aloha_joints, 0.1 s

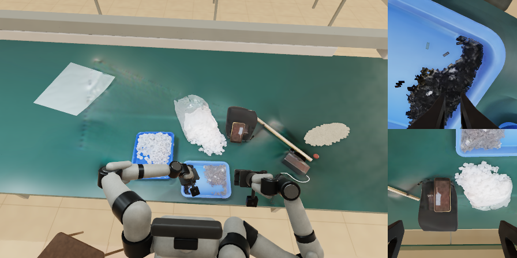R joints 51 77 111 -142 15 -68 -84, 278 -247 340, 55 2 -83, -2 100 1, 89. L joints -56 35 -86 -109 -35 7 -67, 328 12 70, -1 -2 -100, -42 91 -1, 14. Camera -92 -6 1215, 57 0 -82, 5 -100 3
[-0.982, 0.618, -1.497, -1.898, -0.607, 0.117, -1.163, 0.15, 0.897, 1.348, 1.935, -2.480, 0.263, -1.183, -1.473, 0.99]

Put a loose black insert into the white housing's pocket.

[-0.986, 0.535, -1.513, -1.852, -0.662, 0.006, -1.173, 0.14, 0.897, 1.348, 1.935, -2.480, 0.263, -1.183, -1.473, 0.99]
